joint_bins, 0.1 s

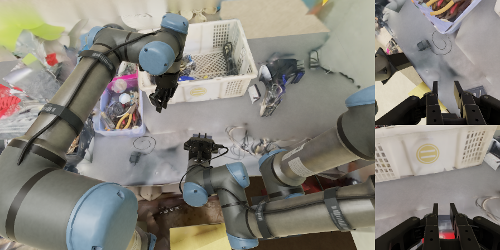R joints 4 -81 -144 -69 38 119, 325 -74 123, 81 -20 -55, -23 -97 1, 19. L joints -111 -102 -85 -105 98 -71, 406 73 255, -29 26 -92, 69 -61 -39, 26. Camera 5 3 952, 42 -2 -91, -10 -99 -2

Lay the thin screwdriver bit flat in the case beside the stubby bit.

119 128 128 144 135 111 1 128 128 128 128 128 128 77
